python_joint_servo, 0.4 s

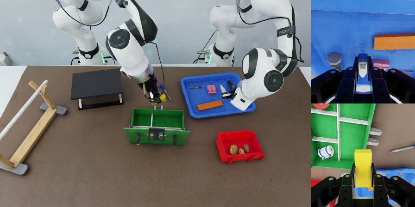R joints 21 11 12 -111 21 129 107, 489 -1 151, -6 35 -94, -100 -10 2, 26. L joints -13 8 3 -125 -8 104 -13, 401 347 55, -51 -8 -86, 18 -98 -2, 16. Camera 1034 -25 847, -60 1 -80, 1 100 1
right.servo_j([0.369, 0.188, 0.213, -1.937, 0.375, 2.244, 1.867])
right.gripper.move(0.026)
left.servo_j([-0.234, 0.132, 0.048, -2.188, -0.138, 1.815, -0.224])
left.gripper.move(0.016)

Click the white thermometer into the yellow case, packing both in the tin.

right.gripper.move(0.000)
left.servo_j([-0.317, -0.040, -0.006, -2.161, -0.237, 1.883, -1.032])
left.gripper.move(0.000)
